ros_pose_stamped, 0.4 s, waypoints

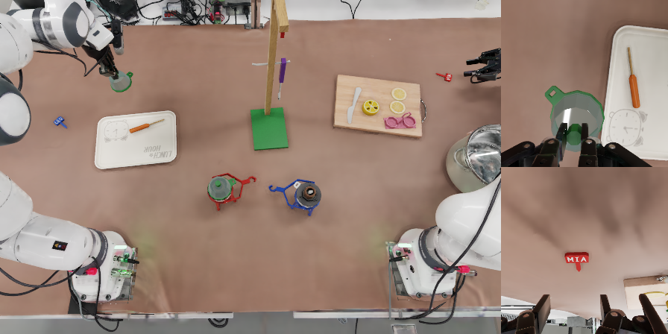R 683 -823 80, 32 72 -62, -91 41 0, 56. L 593 513 182, -3 -4 -100, -98 -20 3, 16. Camera -92 24 1045, 36 1 -93, 0 -100 -1
right_pose: {position: {x: 0.6833, y: -0.8230, z: 0.0796}, orientation: {x: -0.490, y: 0.755, z: 0.240, w: 0.365}}
right_gripper: {position: 0.0558}
left_pose: {position: {x: 0.5931, y: 0.5126, z: 0.1820}, orientation: {x: 0.774, y: -0.632, z: 0.002, w: 0.024}}
left_gripper: {position: 0.0158}

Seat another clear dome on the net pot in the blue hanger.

right_pose: {position: {x: 0.6833, y: -0.8231, z: 0.0800}, orientation: {x: -0.490, y: 0.755, z: 0.240, w: 0.365}}
left_pose: {position: {x: 0.5036, y: 0.3798, z: 0.2179}, orientation: {x: 0.864, y: -0.504, z: -0.001, w: -0.003}}
left_gripper: {position: 0.0000}
